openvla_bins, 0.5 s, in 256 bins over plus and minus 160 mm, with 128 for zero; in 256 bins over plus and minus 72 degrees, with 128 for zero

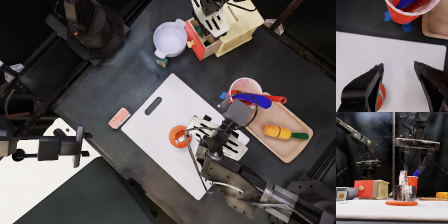R 144 38 587, 28 -31 91, 85 52 -9, 47. L 116 -260 634, 17 4 98, -47 -88 12, 20. Camera 705, -2 -13 -99

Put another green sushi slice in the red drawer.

128 128 128 128 128 128 226 129 128 138 128 128 128 0
